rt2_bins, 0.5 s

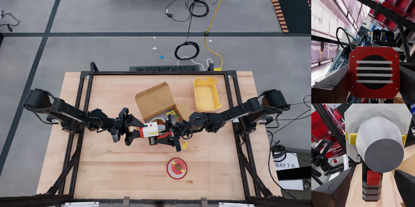R -95 4 223, -22 97 -14, 87 12 -48, 52. L -81 66 265, -25 -94 22, -51 -7 -86, 48. Camera -299 -2 1032, 41 2 -91, 0 -100 -2

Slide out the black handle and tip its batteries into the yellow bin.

0 126 135 126 129 128 126 106 128 128 128 128 128 128 239
